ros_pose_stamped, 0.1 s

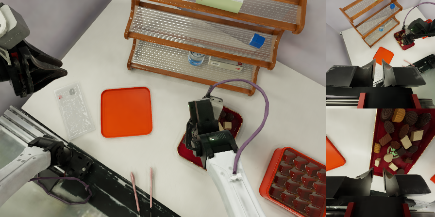R 291 -44 68, 32 13 -94, 29 -96 -3, 27. L 207 282 373, 80 -36 -48, -40 -91 1, 20. Camera 150 -1 762, 24 14 -96, 53 -85 1
right_pose: {position: {x: 0.2912, y: -0.0441, z: 0.0684}, orientation: {x: -0.974, y: -0.140, z: -0.171, w: 0.042}}
right_gripper: {position: 0.0275}
left_pose: {position: {x: 0.2069, y: 0.2822, z: 0.3731}, orientation: {x: 0.841, y: -0.175, z: 0.500, w: 0.110}}
left_gripper: {position: 0.0204}

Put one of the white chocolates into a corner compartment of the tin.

right_pose: {position: {x: 0.2919, y: -0.0383, z: 0.0643}, orientation: {x: -0.982, y: -0.039, z: -0.183, w: 0.003}}
right_gripper: {position: 0.0270}
left_gripper: {position: 0.0198}
